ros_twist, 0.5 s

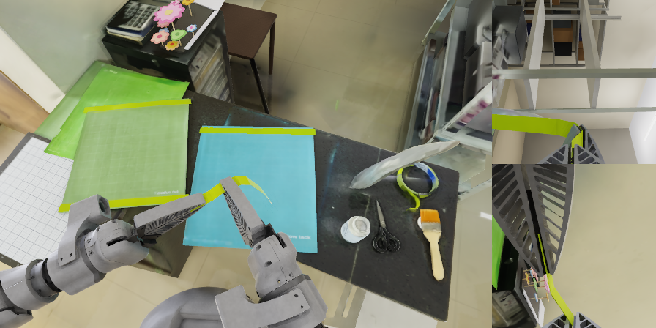R 463 -146 273, 87 49 0, 9 -15 98, 1. L 437 -93 262, 49 -87 4, -2 4 100, 1. Camera 289 -203 707, 45 6 -89, 4 -100 -5

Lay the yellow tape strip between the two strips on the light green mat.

right_twist: {linear: {x: 0.062, y: 0.111, z: 0.020}, angular: {x: 0.00, y: 0.01, z: 0.51}}
right_gripper: {position: 0.000}
left_twist: {linear: {x: 0.035, y: 0.094, z: 0.020}, angular: {x: 0.00, y: 0.00, z: 0.50}}
left_gripper: {position: 0.000}
